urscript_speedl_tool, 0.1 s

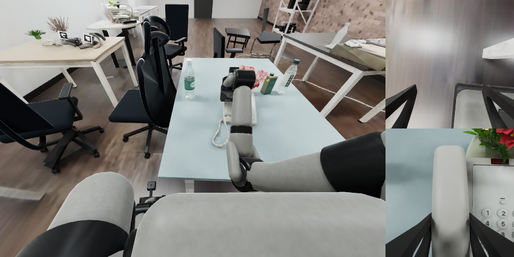R 177 378 578, 8 72 69, 99 -1 -11, 45. L -216 846 239, -4 91 42, 100 0 9, 89. Base. Camera 478, 0 72 69, 100 0 0

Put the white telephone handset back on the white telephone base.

speedl(in_tool([-0.007, 0.019, 0.015, -0.02, 0.02, 0.05]), a=5) # right
rq_move(255) # right
speedl(in_tool([0.000, 0.000, 0.000, 0.00, 0.00, 0.00]), a=5) # left
rq_move(3) # left
set_base([0.000, 0.000, 0.00])
